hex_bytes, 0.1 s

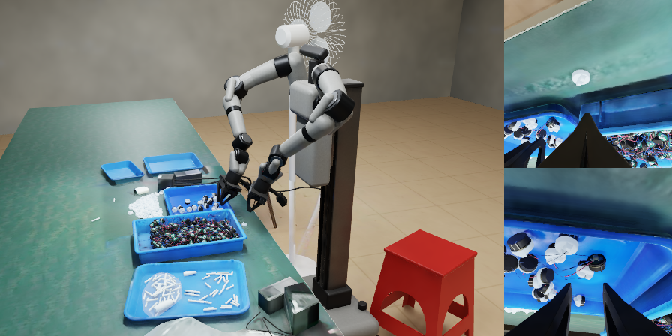R -122 775 1740, -46 88 -10, 37 9 -93, 26. L -7 762 1638, -42 91 6, -11 2 -99, 0. Camera 836, 0 34 94, 100 0 0

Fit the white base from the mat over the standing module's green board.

80580781E800800800B32800800800800800800FFF
